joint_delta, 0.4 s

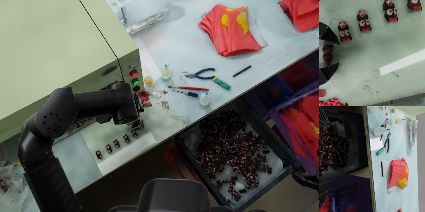R joints 36 -25 -78 -153 -27 69 71, 261 -436 201, 76 31 -58, 39 -92 2, 94. L joints -121 23 -135 -102 -92 -45 19, 438 123 16, 2 -12 -99, 98 20 0, 31. Camera 51 16 1142, 38 2 -92, 1 -100 -2

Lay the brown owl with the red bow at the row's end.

L478506505490505491512492
